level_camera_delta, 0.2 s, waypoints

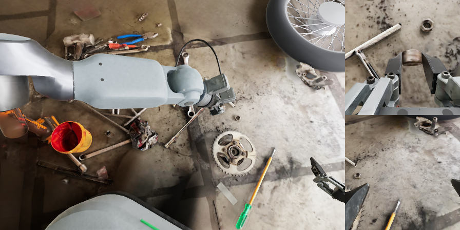R 439 489 20, 14 59 80, 98 1 -18, 101. L 199 631 230, 57 82 10, 17 0 -99, 25. Camera 704, 0 95 30, 100 0 0

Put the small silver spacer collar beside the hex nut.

L527502493501498501475
